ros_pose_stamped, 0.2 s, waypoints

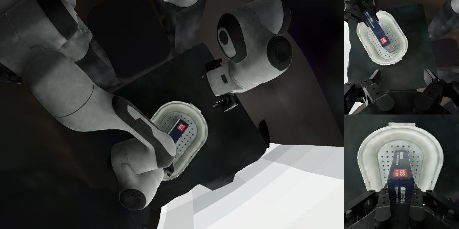R 538 -116 123, -18 30 -94, -89 -45 3, 31. L 429 113 294, -4 -34 -94, -99 10 0, 85. Camera 485 -47 1252, -5 2 -100, 45 89 0
right_pose: {position: {x: 0.5383, y: -0.1162, z: 0.1228}, orientation: {x: -0.836, y: 0.519, z: 0.156, w: 0.081}}
right_gripper: {position: 0.0313}
left_pose: {position: {x: 0.4287, y: 0.1128, z: 0.2935}, orientation: {x: 0.659, y: -0.731, z: 0.117, w: 0.130}}
left_gripper: {position: 0.0846}

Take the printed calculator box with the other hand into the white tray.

right_pose: {position: {x: 0.5398, y: -0.1106, z: 0.1198}, orientation: {x: -0.835, y: 0.522, z: 0.148, w: 0.091}}
right_gripper: {position: 0.0711}
left_pose: {position: {x: 0.4287, y: 0.1126, z: 0.2936}, orientation: {x: 0.659, y: -0.731, z: 0.117, w: 0.130}}
left_gripper: {position: 0.0850}
